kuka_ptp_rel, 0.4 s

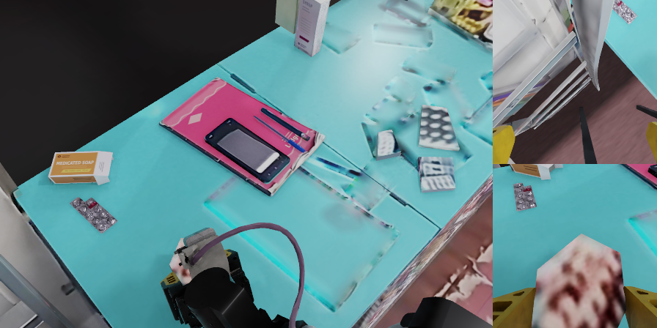R joints 49 115 51 33 20 13, 364 26 59, 79 40 -47, 43 -90 -3, 61. L joints 12 78 97 -84 6 11, 273 351 307, 43 -1 -90, -1 -100 1, 94. Camera 68 -33 698, 61 -4 -79, -7 -100 0

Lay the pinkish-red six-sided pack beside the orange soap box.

R: PTP_REL {A1 -2.80, A2 6.57, A3 13.30, A4 -5.32, A5 -4.86, A6 -3.04}
R: GRIP(54.2)
